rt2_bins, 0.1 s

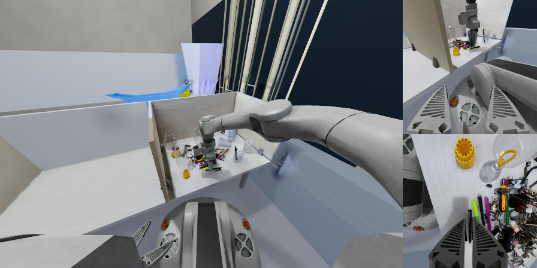R 414 -35 39, 2 -10 -99, 98 20 0, 17. L 51 202 51, 74 -42 -53, -50 -87 0, 119. Base. Camera -121 28 657, 84 0 -54, 0 -100 0

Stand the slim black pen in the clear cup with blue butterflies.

0 128 128 128 128 128 128 219 128 128 128 128 128 128 3 128 128 128
